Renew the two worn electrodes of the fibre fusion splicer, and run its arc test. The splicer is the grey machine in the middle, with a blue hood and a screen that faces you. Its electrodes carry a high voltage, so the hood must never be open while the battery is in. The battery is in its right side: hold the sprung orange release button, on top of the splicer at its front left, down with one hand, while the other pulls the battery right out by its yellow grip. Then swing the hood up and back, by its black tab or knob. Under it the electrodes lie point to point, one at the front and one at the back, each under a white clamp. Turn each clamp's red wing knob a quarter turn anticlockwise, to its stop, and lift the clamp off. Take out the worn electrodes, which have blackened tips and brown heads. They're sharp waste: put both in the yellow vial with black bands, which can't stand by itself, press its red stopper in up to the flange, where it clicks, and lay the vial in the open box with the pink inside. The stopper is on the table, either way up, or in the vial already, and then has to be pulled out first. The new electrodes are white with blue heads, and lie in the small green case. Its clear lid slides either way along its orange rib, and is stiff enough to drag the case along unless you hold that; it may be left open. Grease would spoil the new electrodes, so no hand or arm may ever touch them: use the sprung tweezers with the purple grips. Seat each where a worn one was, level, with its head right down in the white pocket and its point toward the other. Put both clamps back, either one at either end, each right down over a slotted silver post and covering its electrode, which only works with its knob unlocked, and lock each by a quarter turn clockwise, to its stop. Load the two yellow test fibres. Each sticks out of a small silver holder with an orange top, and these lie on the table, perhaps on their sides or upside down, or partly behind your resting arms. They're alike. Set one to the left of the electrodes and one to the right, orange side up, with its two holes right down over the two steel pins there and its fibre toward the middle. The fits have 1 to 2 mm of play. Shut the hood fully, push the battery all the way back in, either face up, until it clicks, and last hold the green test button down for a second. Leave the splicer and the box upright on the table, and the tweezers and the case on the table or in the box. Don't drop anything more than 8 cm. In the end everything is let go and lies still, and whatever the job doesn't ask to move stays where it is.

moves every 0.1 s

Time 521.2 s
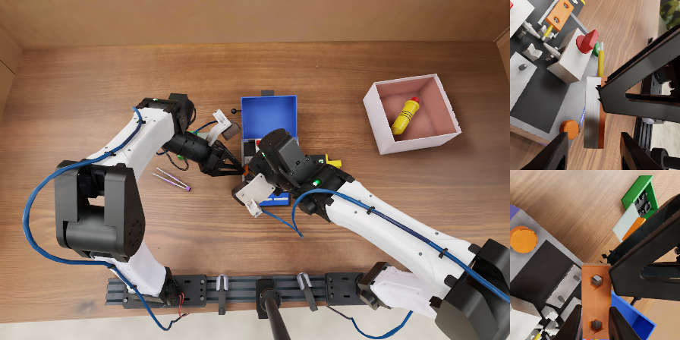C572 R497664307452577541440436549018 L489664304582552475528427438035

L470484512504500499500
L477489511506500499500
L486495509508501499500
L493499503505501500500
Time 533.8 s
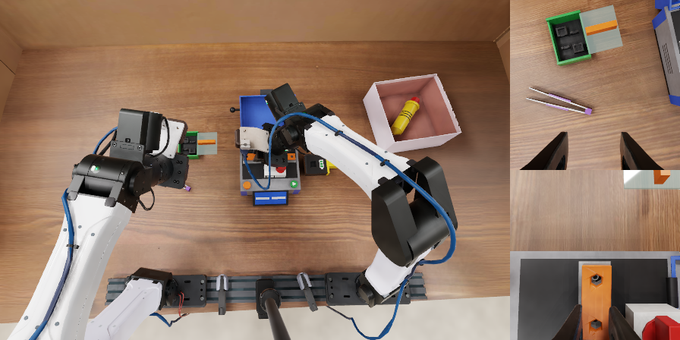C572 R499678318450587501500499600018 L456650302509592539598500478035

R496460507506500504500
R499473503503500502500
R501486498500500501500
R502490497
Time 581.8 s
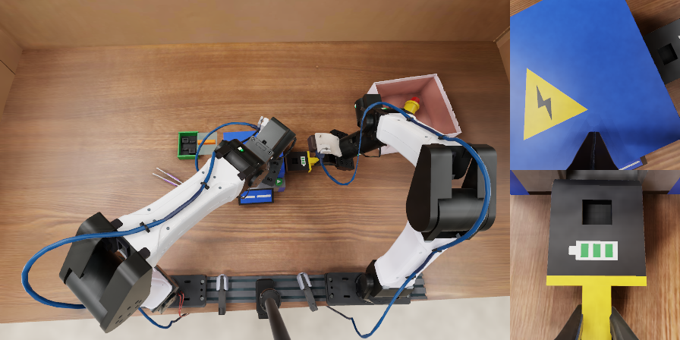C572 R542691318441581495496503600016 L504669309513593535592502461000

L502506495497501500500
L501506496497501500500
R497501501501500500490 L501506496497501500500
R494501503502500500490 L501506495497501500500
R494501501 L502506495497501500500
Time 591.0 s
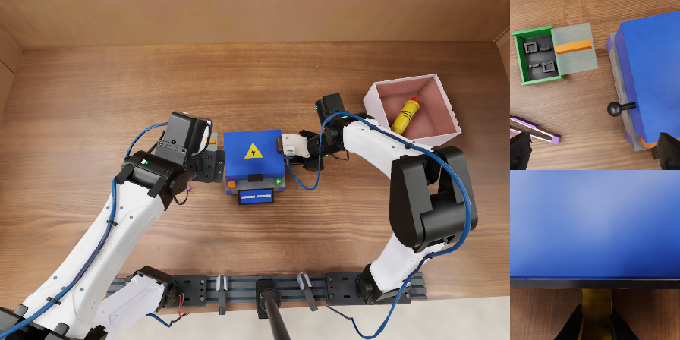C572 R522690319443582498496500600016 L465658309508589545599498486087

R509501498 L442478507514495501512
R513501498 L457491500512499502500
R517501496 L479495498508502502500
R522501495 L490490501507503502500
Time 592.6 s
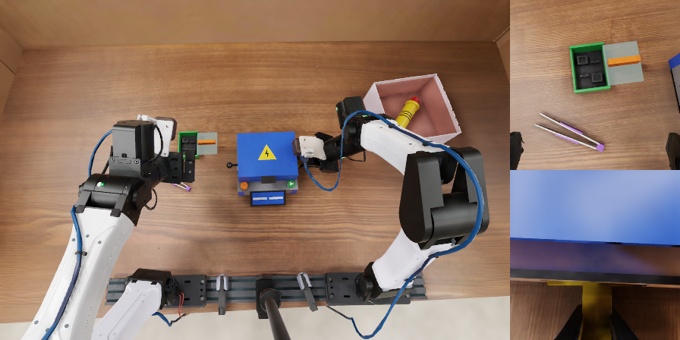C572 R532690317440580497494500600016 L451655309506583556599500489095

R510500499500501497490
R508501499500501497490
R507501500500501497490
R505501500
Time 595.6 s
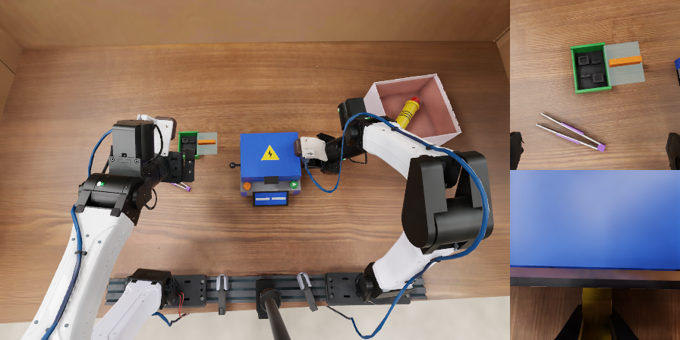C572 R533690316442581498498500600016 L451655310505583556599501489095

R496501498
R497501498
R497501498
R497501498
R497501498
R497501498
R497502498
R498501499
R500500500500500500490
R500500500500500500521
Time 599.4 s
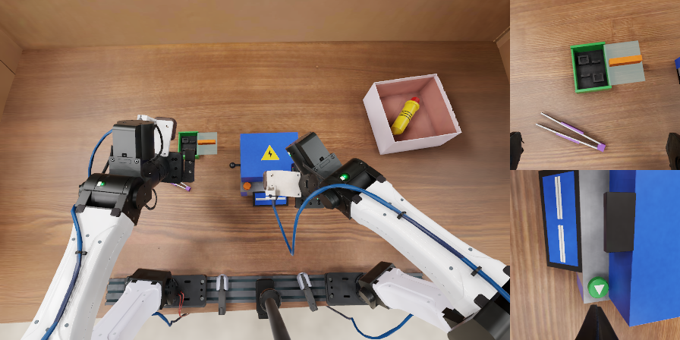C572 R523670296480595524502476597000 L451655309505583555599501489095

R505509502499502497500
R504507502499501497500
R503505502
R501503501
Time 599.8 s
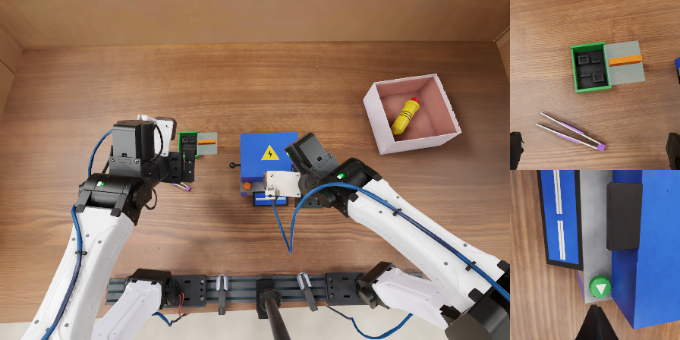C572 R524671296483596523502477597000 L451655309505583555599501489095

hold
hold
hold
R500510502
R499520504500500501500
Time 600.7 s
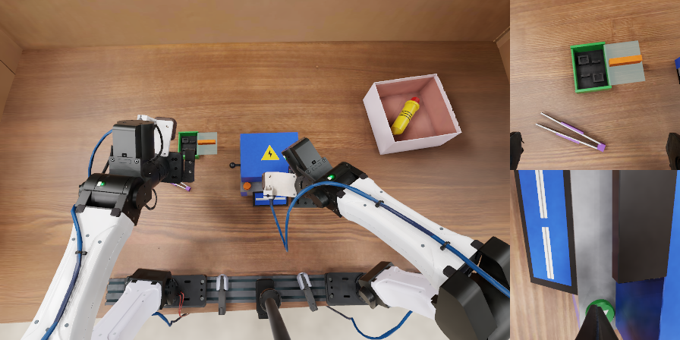C572 R523681299482595525503475597000 L451655309505583555599501489095

R501510501
R503510499
R504510497
R505510496497500499500
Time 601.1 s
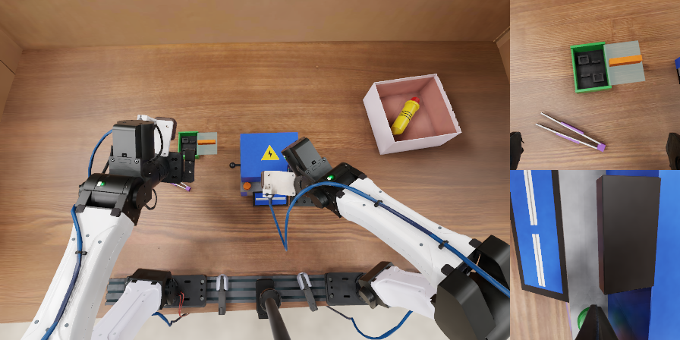C572 R522681300481594527503473596000 L451655309505583555599501489095

R505510496497500499500
R505510495497500498500
R505510494496500498500
R505510494496500498500
R505510494496500498500
R505510494496500498500
R505510494496500498500
R505510494496500498500
R505510494496500498500
R505510494496500498500
R505510494496500498500
R505510494496500498500
R505510494496500498500
R505510494496500498500
R505510494496500498500
R505510494496500498500
R505510494496500498500
R505510494496500498500
R505510494496500498500
R505510494496500498500
R505510494496500498500
R505503492496500498500
R506496489496500498500
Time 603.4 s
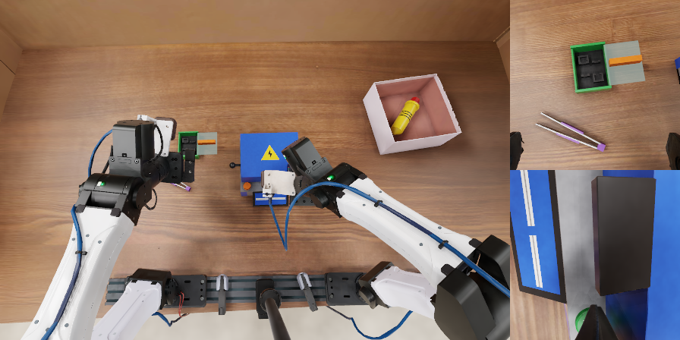C572 R522681300481594527504473596000 L451655309505583555599501489095

R505485486497500498500
R503474484
R499463491
R492452500505500504500
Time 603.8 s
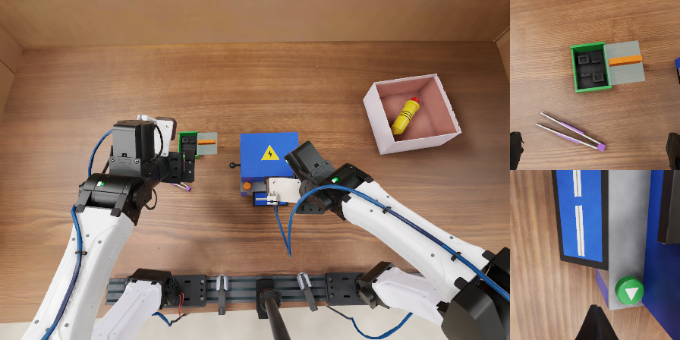C572 R526677293486597519503481598000 L451655309505583555599501489095

R496441510505511509500
R503437514503522513500
R513446522502536518500
R521456527501546522500
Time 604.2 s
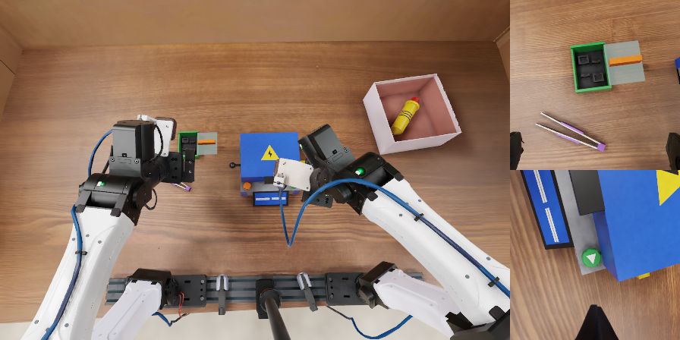C572 R530663297484595525528480594000 L451655309505583555599501489095

R526466527501550524500
R527468527502551525500
R527468528506551525540
R529469528508552525540
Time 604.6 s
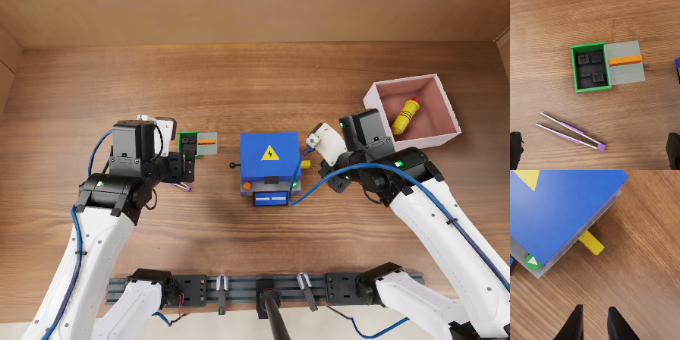C572 R541656308481590539576488564028 L451655309505583555599501489095

R528484515509547522540
R528501502508542519540
R519505495503528512540
R512500497501517507526
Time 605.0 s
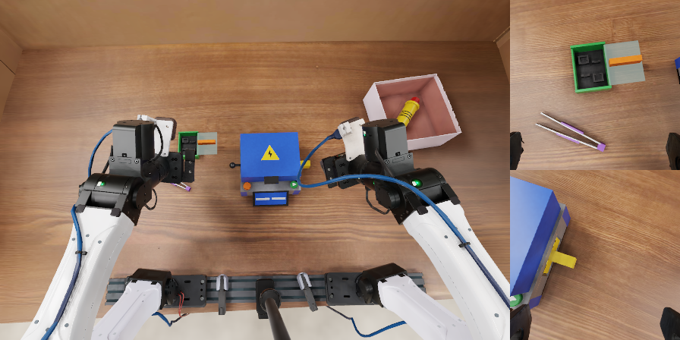C572 R548657309484584552595499530088 L451655309505583555599501489095

R505494501502508504511
R503494501502504502500
R503493501503503501500
R503493501503502501500
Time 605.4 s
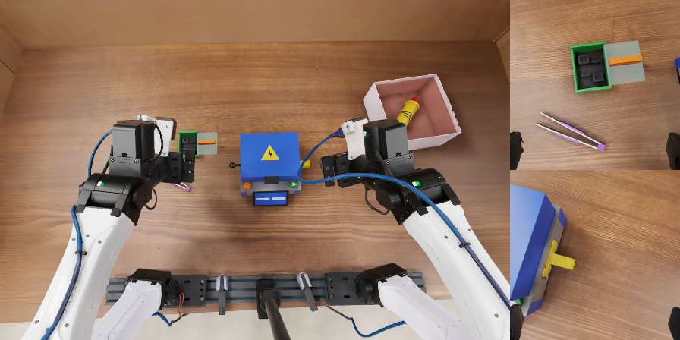C572 R549656310485584553597501526095 L451655309505583555599501489095

R502494500
R501497500
hold
hold
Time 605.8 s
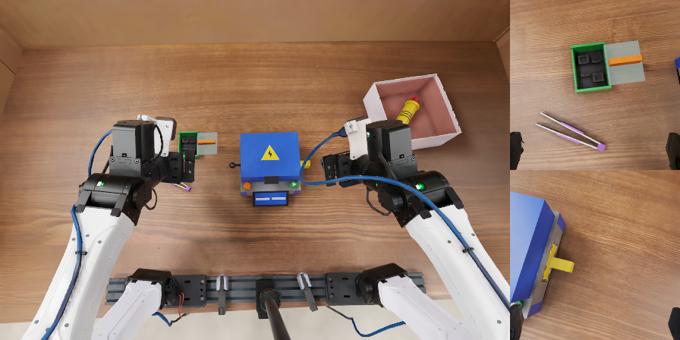C572 R549655310485583554597501525095 L451655309505583555599501489095

hold
hold
hold
hold
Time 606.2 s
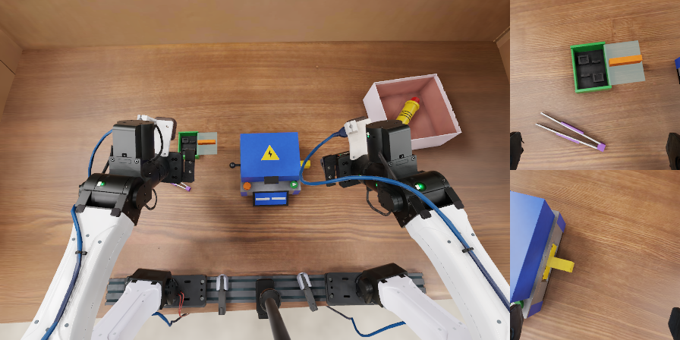C572 R549655310485583554597501525095 L451655309505583555599501489095

hold
hold
hold
hold
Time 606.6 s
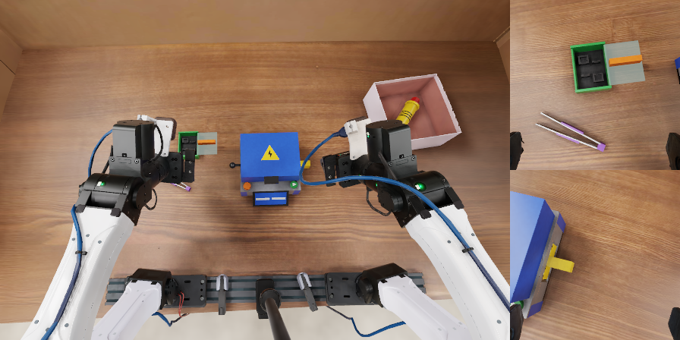C572 R549655310485583554597501525095 L451655309505583555599501489095

hold
hold
hold
hold
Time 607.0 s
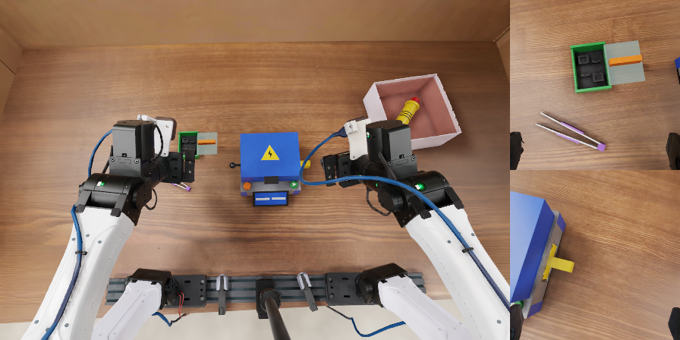C572 R549655310485583554597501525095 L451655309505583555599501489095

done
